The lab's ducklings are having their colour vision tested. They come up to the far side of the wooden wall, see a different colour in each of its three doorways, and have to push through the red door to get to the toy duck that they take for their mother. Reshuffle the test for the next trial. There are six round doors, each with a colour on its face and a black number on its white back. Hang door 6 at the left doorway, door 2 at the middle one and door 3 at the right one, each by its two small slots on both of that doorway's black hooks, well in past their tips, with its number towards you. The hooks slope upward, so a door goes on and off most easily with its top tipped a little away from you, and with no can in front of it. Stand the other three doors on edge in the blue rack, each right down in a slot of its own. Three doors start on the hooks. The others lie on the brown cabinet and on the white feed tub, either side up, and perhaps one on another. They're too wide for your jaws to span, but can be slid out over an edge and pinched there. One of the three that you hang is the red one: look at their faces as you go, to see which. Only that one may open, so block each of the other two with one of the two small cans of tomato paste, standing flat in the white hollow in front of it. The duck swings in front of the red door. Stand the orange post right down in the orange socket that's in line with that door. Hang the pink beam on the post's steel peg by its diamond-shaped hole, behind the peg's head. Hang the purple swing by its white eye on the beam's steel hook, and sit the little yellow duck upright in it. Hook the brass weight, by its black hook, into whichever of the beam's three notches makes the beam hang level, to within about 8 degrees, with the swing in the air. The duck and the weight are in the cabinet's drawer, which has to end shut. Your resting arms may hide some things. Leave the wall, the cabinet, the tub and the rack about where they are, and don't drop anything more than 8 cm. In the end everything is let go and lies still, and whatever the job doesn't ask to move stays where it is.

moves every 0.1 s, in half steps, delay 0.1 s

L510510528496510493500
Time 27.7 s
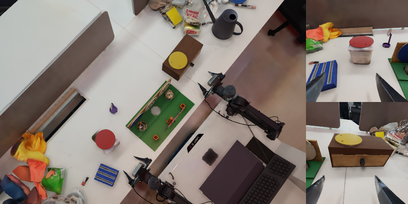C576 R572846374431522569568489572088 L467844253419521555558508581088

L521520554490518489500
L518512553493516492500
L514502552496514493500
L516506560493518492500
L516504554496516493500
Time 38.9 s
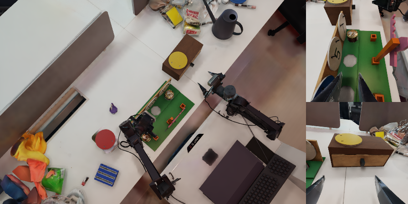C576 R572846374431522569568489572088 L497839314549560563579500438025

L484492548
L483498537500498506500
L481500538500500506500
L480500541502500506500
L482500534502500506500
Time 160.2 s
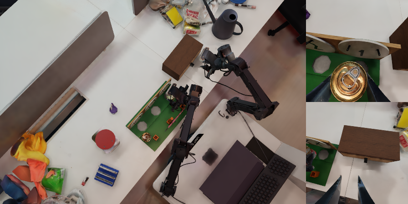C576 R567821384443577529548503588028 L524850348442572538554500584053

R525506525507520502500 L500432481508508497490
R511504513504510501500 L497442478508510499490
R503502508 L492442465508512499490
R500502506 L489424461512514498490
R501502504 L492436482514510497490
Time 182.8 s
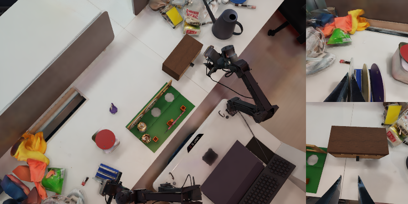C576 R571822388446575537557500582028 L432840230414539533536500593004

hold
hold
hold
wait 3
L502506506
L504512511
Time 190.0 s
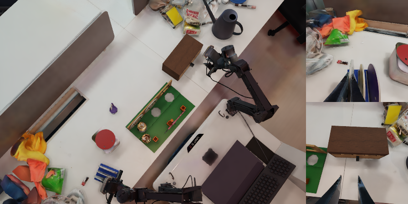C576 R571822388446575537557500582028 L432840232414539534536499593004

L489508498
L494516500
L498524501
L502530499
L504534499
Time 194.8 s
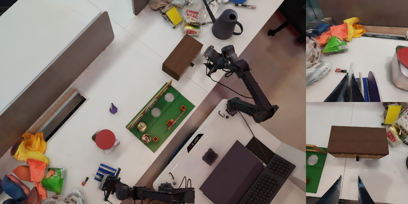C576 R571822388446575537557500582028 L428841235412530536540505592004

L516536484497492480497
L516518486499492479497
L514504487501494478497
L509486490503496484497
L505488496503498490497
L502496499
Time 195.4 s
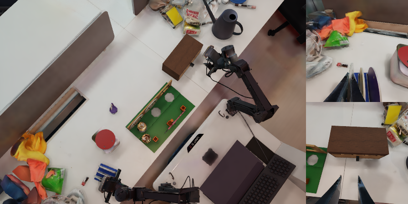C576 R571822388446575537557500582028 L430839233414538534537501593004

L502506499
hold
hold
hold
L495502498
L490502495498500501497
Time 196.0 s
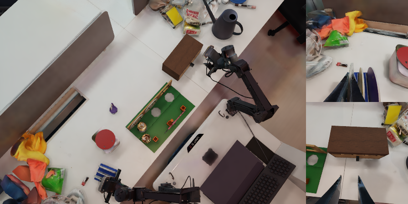C576 R571822388446575537557500582028 L430840233414539534537500593004

L490498495
L487494494
L485496493
L488496496
L494494500
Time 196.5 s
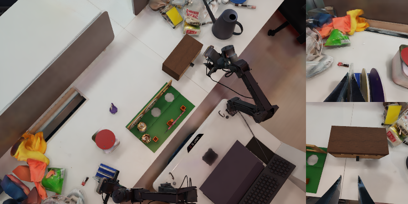C576 R571822388446575537557500582028 L428841232415540533536499593004

L496494501
L498494501
L498496501
L498496501
L498496501
hold
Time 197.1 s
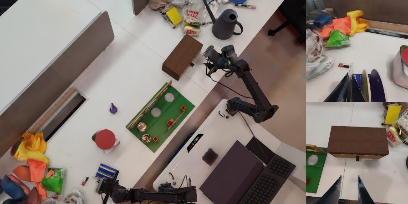C576 R571822388446575537557500582028 L427840232414539533536500593004

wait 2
L500506500
L500514500
L502518499
L502520499
L502522499
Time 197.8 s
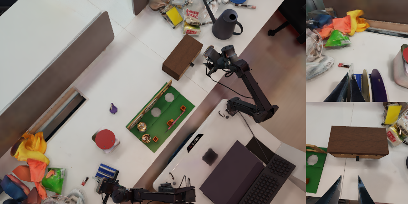C576 R571822388446575537557500582028 L427842232414539534537500593004

L502524499
L500522500
L500518500
L500514500
L503514501498498501497
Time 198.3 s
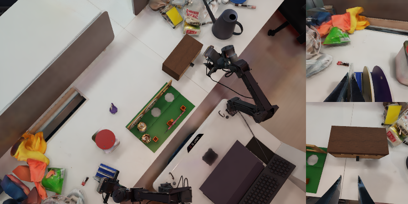C576 R571822388446575537557500582028 L427846232414539534537500593004

L503514503494498502497
L503514503492498503497
L502510499
L501508497
L502508495
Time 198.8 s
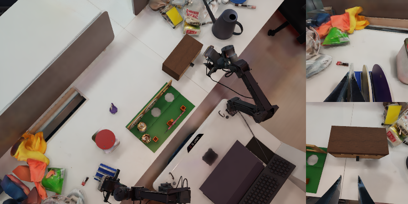C576 R571822388446575537557500582028 L427848233414538533537504593004

L502508495
L502508495
L503508497
L503508497
L501504497
hold
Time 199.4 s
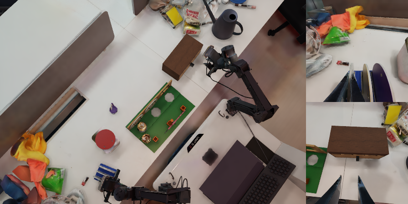C576 R571822388446575537557500582028 L428848233413538532537504593004

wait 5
L500502500501500497517
L500502500501500497517
L501502502502500499512
L499494503
L496492501
L498494501
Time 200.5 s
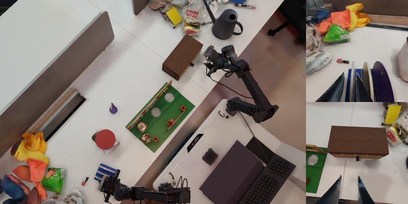C576 R571822388446575537557500582028 L428849232414540532536504593019

L499494503
L525484494
L552474485
L542488488
L533490510490518491500
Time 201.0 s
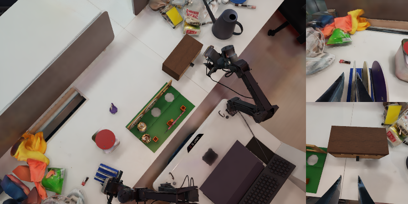C576 R571822388446575537557500582028 L433844230412536532535504593019

L532476527483530489500
L531468547477538489500
L529480555474536486500
L528494562473536482500
L526496563473534482500
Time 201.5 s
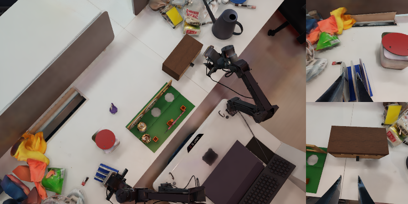C576 R571822388446575537557500582028 L439837241426549546559514580019

L521502562471532482505
L521504562471530482505
L519506561469530483505
L519508561469530483500
L517512562471532482500
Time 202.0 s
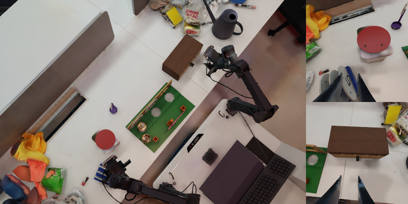C576 R571822388446575537557500582028 L442835255444565551578520560025

L517514562471532482500
L516516560471532482500
L516518558471532484500
L513520557471532484500
L513520557471532482500
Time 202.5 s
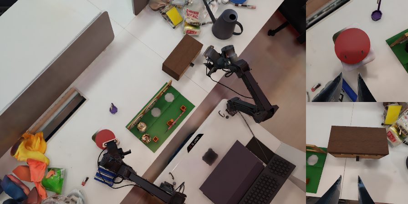C576 R571822388446575537557500582028 L444838273468583546593519530026

L513514532481520487500
L513514525483518489500
L509514527482520489500
L509516533483522489500
L511512515487514492500
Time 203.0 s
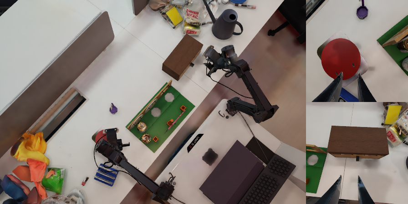C576 R571822388446575537557500582028 L444840283481590540598514513026

L508514506492508494500
L505518502492506496500
L505522502494506496500
L503518503494506496500
L501514504495506498500
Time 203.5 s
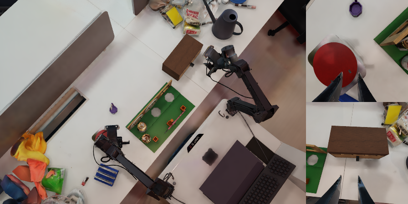C576 R571822388446575537557500582028 L445844285487592537599511507026

L504514505495506498500
L506514504497506497500
L503512501
L502506499
L504502499
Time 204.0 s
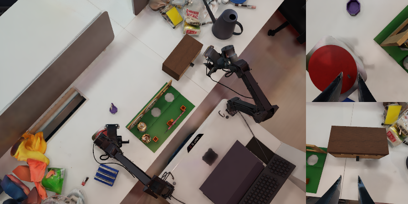C576 R571822388446575537557500582028 L444847286489593535599511504026

L506502498
L506502498
L506502498
L506502498
L504502499
hold
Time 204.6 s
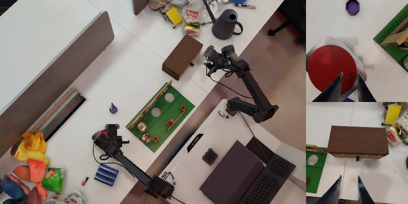C576 R571822388446575537557500582028 L445847286489593535599510503026

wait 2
L501506502
L501516504
L500522506
L498520507500498500500
L496512508
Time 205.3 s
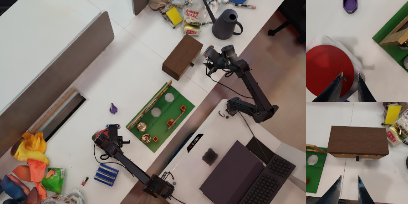C576 R571822388446575537557500582028 L445850287491593535600509503026

L496512506
L496516506
L497514503
L499512498
L501510496
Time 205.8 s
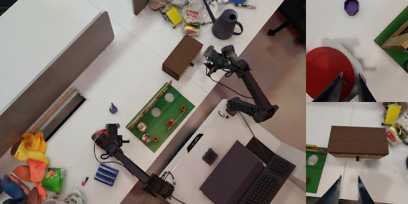C576 R571822388446575537557500582028 L445851288489593536599510503026

L501508496
L502508495
L502506493
L502506493
L502506493
L502504493
L504504492
L500500500500500500500
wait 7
L494498496498498511500
L490494491495498523500
L482496489494498521500
L477496493498498511500
L472494499500500506500
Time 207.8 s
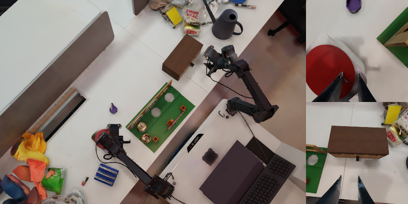C576 R571822388446575537557500582028 L444851287482592534598518503026

L470494500
L473496501
L475496500
L475496502
L475496500
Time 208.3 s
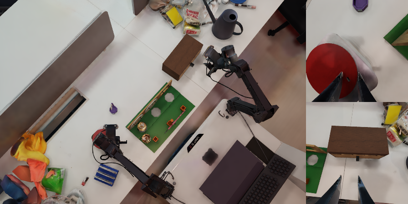C576 R571822388446575537557500582028 L439851286481592534598519503026

L477496501
L477496501
L482496502
L482496502
L481496500
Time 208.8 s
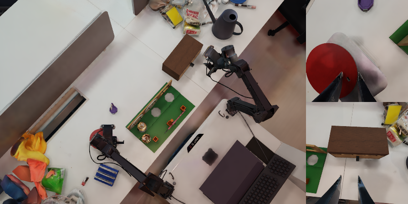C576 R571822388446575537557500582028 L436851286482592534598519503026

L482496502
L488496502
L492496503
L492496503
L492496503
L494496502
L494496502
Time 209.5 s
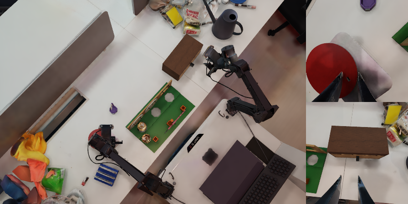C576 R571822388446575537557500582028 L434851286482592534598519503026

L494496502
L494496502
L496496501
L498496501
hold
hold
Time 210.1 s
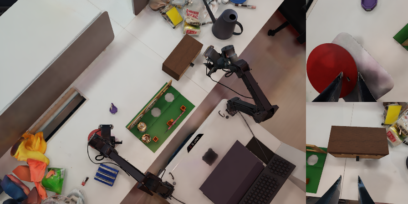C576 R571822388446575537557500582028 L433851286481592534598519503026

hold
L503474497502496487500
L507452496505494471500
L509462482511486463500
L513486470512478460500
L506496468513474464507
L499492473517474464507
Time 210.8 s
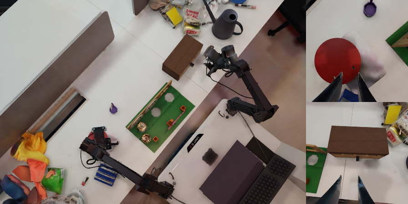C576 R571822388446575537557500582028 L431843282493592538599501514027

L498490475520474466510
L498492475520474466507
L497494480522476465510
L496494482522476465507
L496494482524476464510
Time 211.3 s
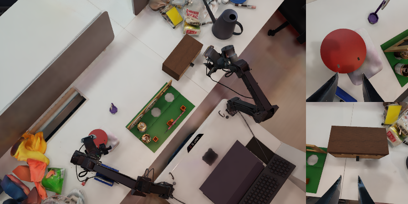C576 R571822388446575537557500582028 L427841275504586551592476533042

L495494485524476464507
L494496489526478464509
L495498491526478464507
L496498493526478464505
L494496494526478466500
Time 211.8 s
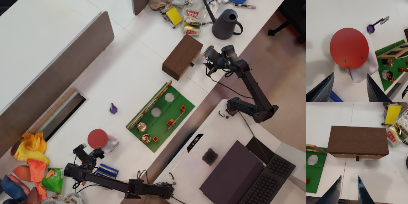C576 R571822388446575537557500582028 L423841271512574566575450542056

L492496496526478466506
L490498497526478466505
L491500499528478463507
L490500501528480463505
L491500503528480463505
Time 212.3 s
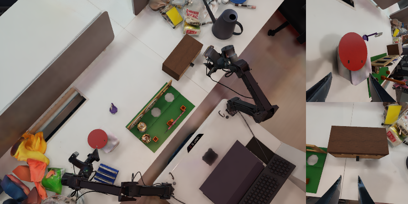C576 R571822388446575537557500582028 L419842268514556581551425543066

L491502503528480465500
L489502506528478463500
L487506506528478463500
L488506508526480466500
L490504508524484471500
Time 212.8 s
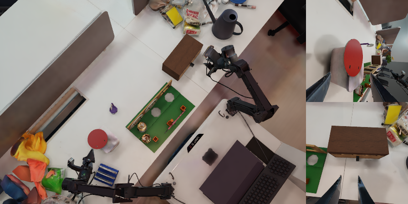C576 R571822388446575537557500582028 L416844268512539591526410535068

L492502507521486476500
L492502507519488476500
L492502507519488475500
L492502507521488474500
L496500506517490482500
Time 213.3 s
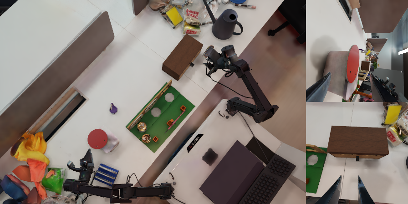C576 R571822388446575537557500582028 L413847269508527596507404526068

L497492503511496490500
L499484503507498496500
L503484503508500497500
L505490502505500496500
L505488502505500496500
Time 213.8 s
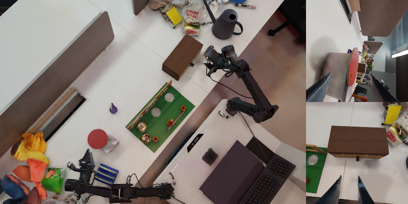C576 R571822388446575537557500582028 L412848269506523597502403522068

L504490501
L503494501
hold
hold
hold
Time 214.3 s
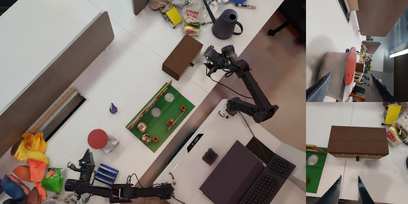C576 R571822388446575537557500582028 L413847270506521598500402521068

L502500512
L502500525
L499498534
L496498533
L494500521
L493502515
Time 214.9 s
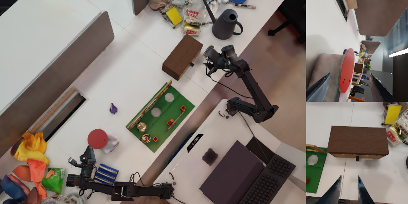C576 R571822388446575537557500582028 L414846275507520598499402520068

L494504513
L495504516
L497504516
L495506510498498505500
L492506509496496506500
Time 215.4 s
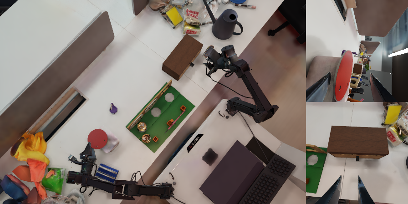C576 R571822388446575537557500582028 L414846279507519598499402519068

L493506511495496504500
L492504509
L493504504
L494506500
L493506498
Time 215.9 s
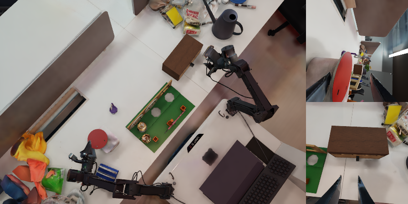C576 R571822388446575537557500582028 L414846281506519598499402519068

L493506498497498503460
L493506498497498503460
L493504498497498503460
L496502499499498503465
L497502499501500502477
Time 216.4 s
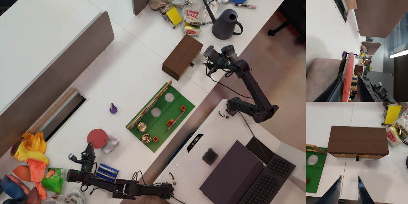C576 R571822388446575537557500582028 L413847280505521598500402521006

L498502501500500500495
hold
hold
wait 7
R477498487501488502500 L500474494
R454494476504474505500 L501450489
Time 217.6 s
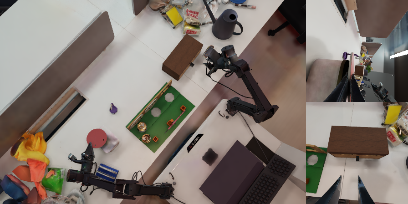C576 R571822387445575537556500583028 L413847280505521598500402521004

R441490469505466509500 L520440495496500495497
R441488469506466511500 L537438502492498488497
R441488469505466509500 L550456517487498481497
R441488469505466509500 L553472526484496478497
R443484469505466509500 L553484531483496476497
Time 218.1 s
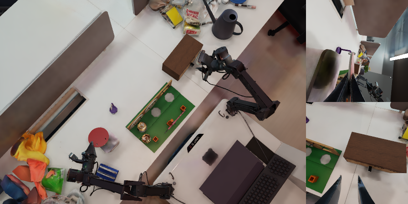C576 R558821380434572524535501594028 L419835281506526596492404527004

R443480469508464510500 L551484531484496478497
R442480467508464510500 L551486531484496478497
R442482467507464508500 L551490533484496478497
R444482466505464509500 L550492534487496479497
R444482466505462509500 L550492534487494479497
